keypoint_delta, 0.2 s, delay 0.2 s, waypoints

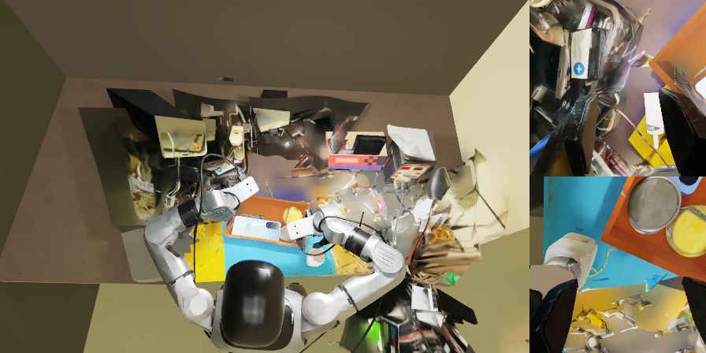R 143 993 245, -14 99 -2, -25 -2 97, 75. L -102 938 363, 1 81 59, 48 51 -71, 40. Camera 1113, 0 92 40, 100 0 0

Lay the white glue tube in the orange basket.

R511500480482499494498500506 L502517504474502498482504492
